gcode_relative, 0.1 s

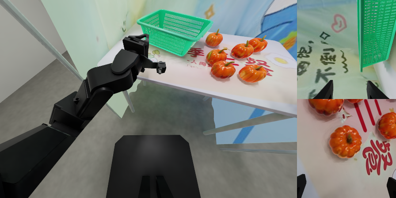R 412 -447 142, 59 13 -80, 70 -59 41, 99. L 547 36 127, 92 -39 7, 10 6 -99, 39. Base. Camera 218 28 288, 50 0 -87, -1 -100 0

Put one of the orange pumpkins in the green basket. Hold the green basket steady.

T2 G91 G1 X0.0 Y0.0 Z0.0 A0.0 B0.0 C0.0 S40.2
M100 (base) 4.9 0.5 0.2
